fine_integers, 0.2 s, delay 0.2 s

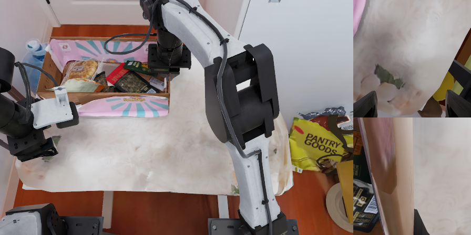R 386 -26 89, -2 4 -100, 1 -100 -4, 4. L 186 226 148, 7 -15 -99, -91 -42 0, 65. Camera -24 -51 707, 42 1 -91, 1 -100 0
38593,-2565,8856,-30967,-237,287,374,18569,22605,14757,25653,-16367,2124,6462

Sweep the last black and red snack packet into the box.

39299,-1679,7435,-31068,-783,16,0,18578,22599,14751,25651,-16354,2105,6526
